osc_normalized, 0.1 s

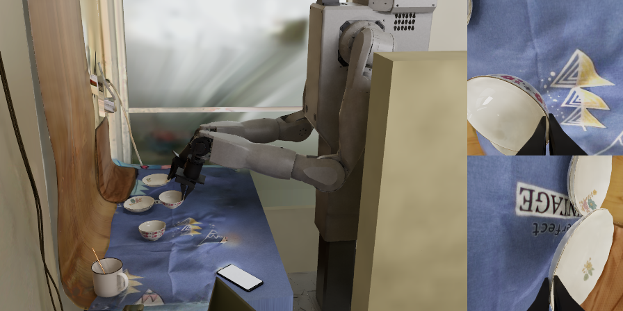R 665 -112 77, 65 15 -74, 72 16 67, 4. L 617 144 104, 30 -5 -95, -94 15 -31, 3. Base. Camera 644 1881 892, -11 -93 -34, -99 12 0

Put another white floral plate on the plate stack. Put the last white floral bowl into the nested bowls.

[0.070, 0.044, 0.033, -0.011, 0.018, 0.038, 1.00, 0.059, 0.081, 0.027, 0.005, 0.007, 0.033, 1.00, 0.000, 0.000, 0.000]
